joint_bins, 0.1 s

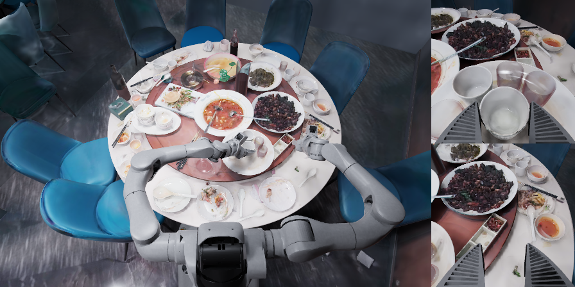R joints 96 -88 -175 -113 121 -34 -43, 561 -447 272, 58 -13 -80, -21 -98 0, 67. L joints -9 25 96 -96 -97 31 27, 592 -180 194, 47 -54 -70, -76 -66 0, 79. Camera -164 17 1430, 54 -1 -84, -3 -100 0

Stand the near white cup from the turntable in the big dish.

128 128 128 128 128 128 128 143 128 128 128 128 128 128 128 195
